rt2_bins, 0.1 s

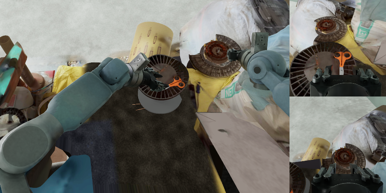R 672 -420 286, 71 -12 -70, -17 -99 0, 35. L 644 -154 186, 24 -64 -73, -94 -35 -1, 50. Camera 110 14 1106, 46 -8 -88, -16 -99 0

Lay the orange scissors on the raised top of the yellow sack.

0 128 128 128 128 128 128 166 129 125 126 128 128 128 134
